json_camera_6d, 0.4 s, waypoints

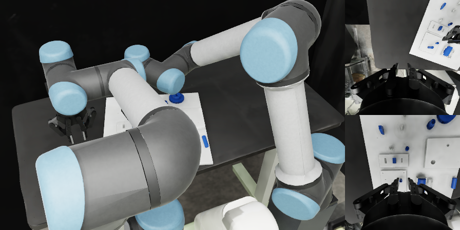R -109 30 1272, 0 74 68, 100 -4 5, 27. L -279 61 1057, 0 73 68, 91 -28 30, 27. Camera 974, 0 -73 -68
{"right": {"position": [-0.109, 0.030, 1.272], "rotation": [-0.064, -0.676, 0.734, 0.998, -0.040, 0.050], "gripper": 0.027}, "left": {"position": [-0.279, 0.061, 1.057], "rotation": [-0.409, -0.618, 0.672, 0.913, -0.279, 0.298], "gripper": 0.027}}

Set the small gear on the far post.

{"right": {"position": [-0.058, -0.050, 1.385], "rotation": [0.080, -0.676, 0.733, 0.997, 0.052, -0.062], "gripper": 0.027}, "left": {"position": [-0.279, 0.061, 1.057], "rotation": [-0.408, -0.618, 0.672, 0.913, -0.279, 0.298], "gripper": 0.027}}
